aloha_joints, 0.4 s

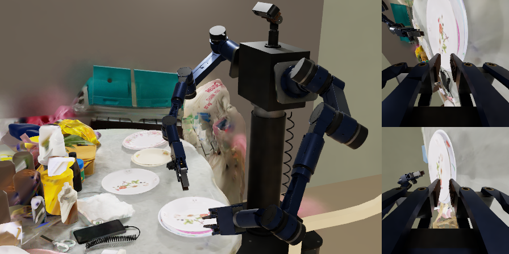R joints 162 -108 28 -11 23 -5, 446 272 75, 9 88 -47, -6 -47 -88, 16. L joints 54 29 -34 -12 -91 54, 471 557 89, 18 -85 -50, 5 52 -85, 17. Camera 935 1678 851, -32 -88 -34, -94 34 0
[0.942, 0.515, -0.586, -0.203, -1.589, 0.934, 0.23, 2.826, -1.883, 0.481, -0.189, 0.403, -0.082, 0.21]

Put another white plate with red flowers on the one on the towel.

[0.946, 0.522, -0.581, -0.205, -1.588, 0.938, 0.25, 2.829, -1.918, 0.426, -0.178, 0.426, -0.089, 0.23]
